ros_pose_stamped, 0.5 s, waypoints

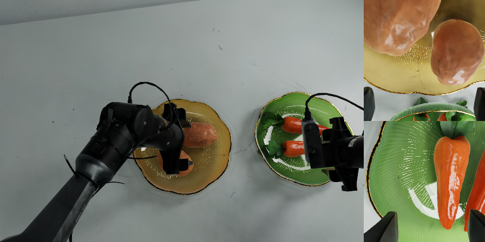R 262 -337 109, 20 -1 -98, 98 -7 20, 54. L 341 -38 116, 3 -45 -89, 99 -13 10, 77. Camera 155 3 750, 35 -6 -93, -17 -99 0
right_pose: {position: {x: 0.2624, y: -0.3366, z: 0.1091}, orientation: {x: 0.728, y: 0.678, z: 0.070, w: 0.073}}
right_gripper: {position: 0.0545}
left_pose: {position: {x: 0.3411, y: -0.0380, z: 0.1158}, orientation: {x: 0.738, y: 0.634, z: -0.137, w: 0.184}}
left_gripper: {position: 0.0774}

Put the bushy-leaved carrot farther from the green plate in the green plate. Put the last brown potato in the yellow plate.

right_pose: {position: {x: 0.2356, y: -0.3325, z: 0.1330}, orientation: {x: 0.729, y: 0.678, z: 0.065, w: 0.071}}
right_gripper: {position: 0.0558}
left_pose: {position: {x: 0.3192, y: -0.0144, z: 0.1320}, orientation: {x: 0.738, y: 0.638, z: -0.135, w: 0.172}}
left_gripper: {position: 0.0776}
